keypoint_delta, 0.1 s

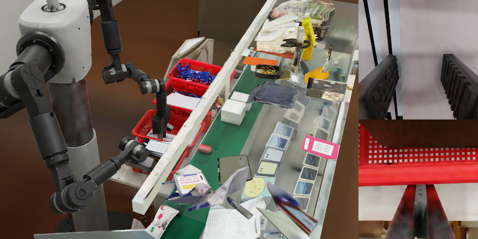R -143 1308 1379, 19 88 43, 91 0 -41, 0. L -82 1338 1633, -1 100 -8, -32 -8 -94, 36. Camera 1366, 0 60 80, 100 0 0

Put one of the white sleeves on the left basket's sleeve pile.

R500500500 L498500495502500505499500496
